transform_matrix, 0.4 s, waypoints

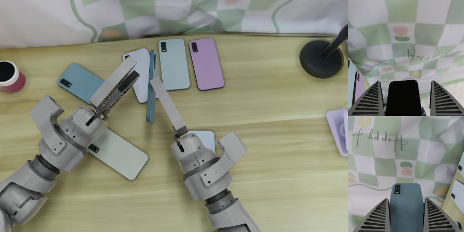R 519 22 156, 88 46 14, 20 -8 -98, 68. L 554 80 168, 73 -66 16, -22 -1 98, 94. Camera 255 13 773, 31 -3 -95, -2 -100 3
right matrix: 0.440 0.199 0.875 0.519 -0.883 -0.082 0.463 0.022 0.164 -0.977 0.140 0.156; gripper: 0.068
left matrix: 0.644 -0.220 0.733 0.554 0.750 -0.007 -0.661 0.080 0.151 0.975 0.160 0.168; gripper: 0.094

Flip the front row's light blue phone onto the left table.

right matrix: 0.437 0.198 0.877 0.524 -0.891 -0.036 0.452 0.021 0.121 -0.980 0.160 0.162; gripper: 0.052
left matrix: 0.654 -0.203 0.729 0.558 0.749 0.039 -0.661 0.056 0.106 0.978 0.178 0.169; gripper: 0.096
